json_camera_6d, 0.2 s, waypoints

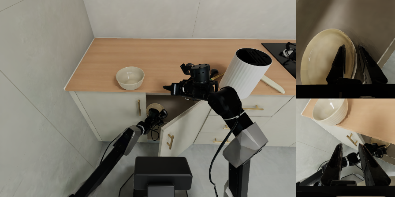R 88 -50 645, -63 -16 76, 77 -4 64, 32. L 101 126 1085, 51 -20 84, 54 83 -13, 25. Camera 753, -1 -66 -75
{"right": {"position": [0.088, -0.050, 0.645], "rotation": [0.071, -0.986, -0.148, 0.771, -0.040, 0.635], "gripper": 0.032}, "left": {"position": [0.101, 0.126, 1.085], "rotation": [0.667, -0.524, -0.530, 0.544, 0.828, -0.134], "gripper": 0.025}}

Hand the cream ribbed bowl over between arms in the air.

{"right": {"position": [0.088, -0.050, 0.645], "rotation": [0.071, -0.986, -0.149, 0.771, -0.040, 0.636], "gripper": 0.032}, "left": {"position": [0.102, 0.127, 1.084], "rotation": [0.674, -0.522, -0.522, 0.539, 0.831, -0.136], "gripper": 0.026}}
